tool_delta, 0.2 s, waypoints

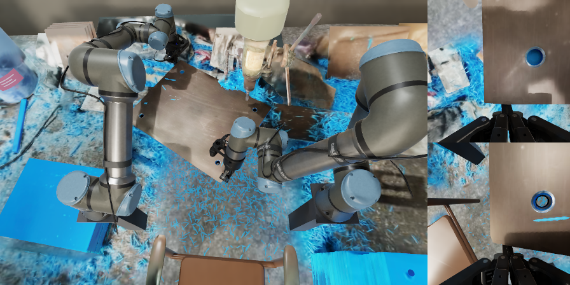R 31 987 322, -18 95 -27, 53 32 79, 1. L -231 984 982, 0 100 1, -56 1 -83, 1. Camera 1005, -2 89 45, 100 2 0

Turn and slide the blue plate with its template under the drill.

R510496501500501502499 L499496500501500502499
